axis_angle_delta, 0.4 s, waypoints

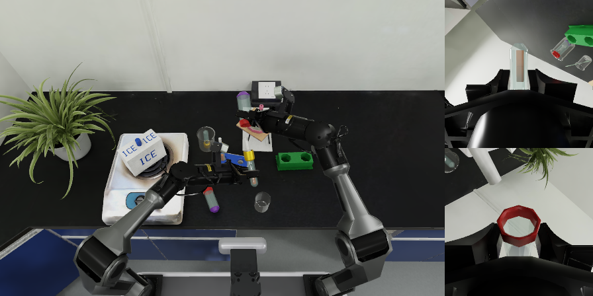R 391 -38 429, 55 77 -31, -37 56 74, 38. L 275 -57 310, 23 -92 -32, 59 39 -70, 22. Camera -117 17 998, 57 1 -82, 0 -100 -2

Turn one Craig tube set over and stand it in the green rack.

right position: 0.0 0.0 0.0; gripper: 0.0
left position: -3.0 -0.6 3.6; rotation: -0.59 0.52 -0.62 14.0; gripper: 0.0
